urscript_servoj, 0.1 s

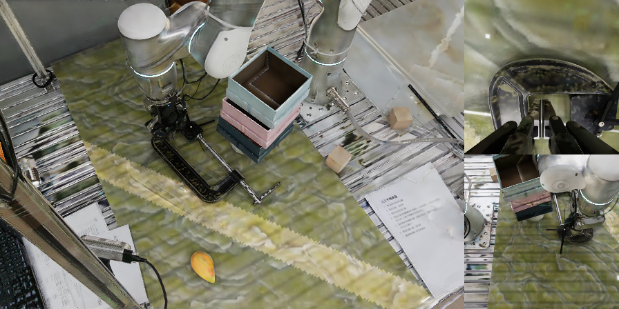R joints 11 -25 -2 127 3 61 86, 497 -34 32, -1 0 -100, -99 -17 1, 0. Camera 650 595 1007, -25 -43 -87, -87 48 1
servoj([0.1973, -0.4345, -0.0434, 2.2229, 0.0553, 1.0698, 1.5094])
rq_move(254)

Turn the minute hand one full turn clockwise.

servoj([0.1869, -0.3684, -0.0458, 2.2347, 0.0378, 1.0246, 1.4676])
rq_move(255)
